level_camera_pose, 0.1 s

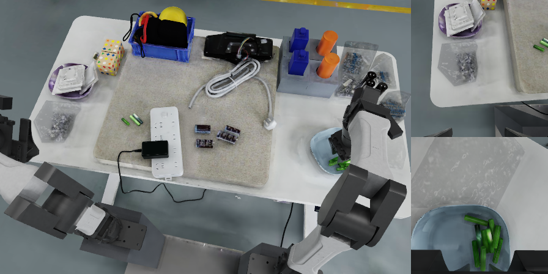R 383 830 323, 36 93 2, 30 -10 -95, 26. L -456 700 290, 14 83 55, 97 -1 -23, 73. Camera 873, 0 91 42, 100 0 0
R596708331536593502530490405026 L386675323514583555597499477073

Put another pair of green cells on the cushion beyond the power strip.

R595712330534594497530486406026 L386675323514583555597498477073
